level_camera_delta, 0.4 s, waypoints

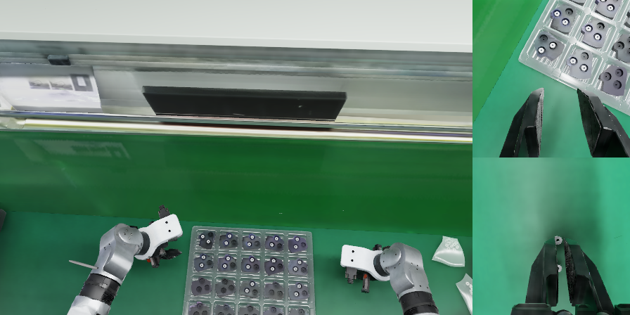R 275 999 250, -37 93 8, 22 1 98, 6. L -141 926 296, 53 82 21, 39 -2 -92, 29. Camera 1013, 0 87 50, 100 1 0

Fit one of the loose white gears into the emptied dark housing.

R470476493500500501497 L500500500500500500501
